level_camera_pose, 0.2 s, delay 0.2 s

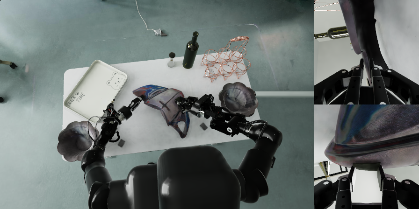R 115 1072 375, -68 48 56, -72 -29 -63, 38. L -101 1091 396, 66 19 72, -22 97 -5, 14. Camera 1166, -1 95 31, 100 1 0
R529768344432548556428471437038 L475773349566519572478597495014

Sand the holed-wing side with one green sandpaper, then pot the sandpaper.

R533770346433546559425463444000 L474775348566522572475597494000
